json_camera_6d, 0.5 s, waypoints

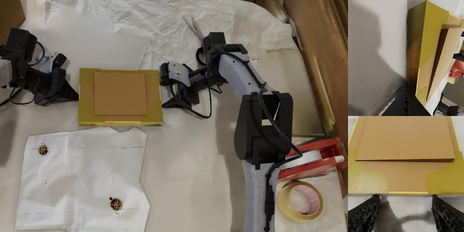R -24 -61 978, -82 31 49, -9 -90 43, 70. L -267 -52 934, 64 28 72, 76 -35 -55, 0. Camera 857, 16 -44 -89
{"right": {"position": [-0.024, -0.061, 0.978], "rotation": [-0.571, -0.307, -0.762, -0.086, -0.900, 0.427], "gripper": 0.070}, "left": {"position": [-0.267, -0.052, 0.934], "rotation": [-0.096, -0.894, 0.437, 0.763, -0.348, -0.545], "gripper": 0.000}}

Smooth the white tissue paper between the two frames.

{"right": {"position": [-0.050, -0.064, 0.906], "rotation": [-0.483, -0.293, -0.825, -0.108, -0.916, 0.388], "gripper": 0.070}, "left": {"position": [-0.240, -0.052, 0.871], "rotation": [-0.036, -0.905, 0.423, 0.712, -0.320, -0.625], "gripper": 0.000}}
